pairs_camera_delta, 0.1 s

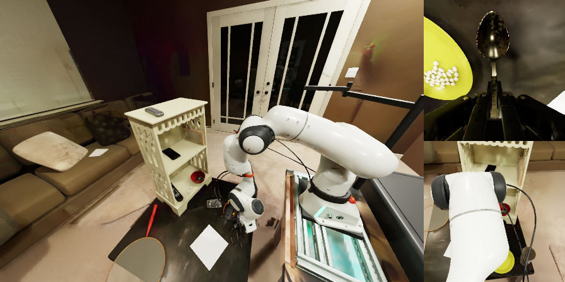R 149 534 889, -21 63 75, -45 62 -65, 9. Camera 967, -4 -86 -51

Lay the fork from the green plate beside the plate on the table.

position x=+1 y=+16 z=+9 rotation rx=-0.8 ry=+0.5 rz=-0.3 grip=-9
